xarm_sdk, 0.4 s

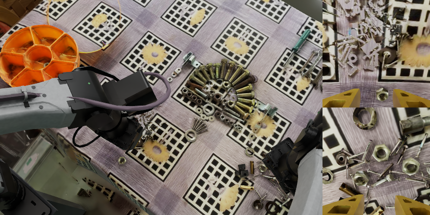R 410 -222 57, 6 1 -100, -36 -93 -3, 26. L 264 101 69, 12 -8 -99, 12 -99 9, 28. Camera 154 -91 749, 29 23 -93, 61 -79 0
right.set_servo_cartesian([410.5, -222.1, 56.7, -178.3, -2.8, -20.9])
right.set_gripper_position(231)
left.set_servo_cartesian([264.1, 101.1, 69.4, 174.6, -6.4, 7.6])
left.set_gripper_position(252)

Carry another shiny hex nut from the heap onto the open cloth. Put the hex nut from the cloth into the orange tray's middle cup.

right.set_servo_cartesian([421.1, -254.7, 59.9, -178.3, -4.5, -22.2])
right.set_gripper_position(230)
left.set_servo_cartesian([241.0, 86.6, 58.0, 175.0, -6.1, 6.3])
left.set_gripper_position(256)
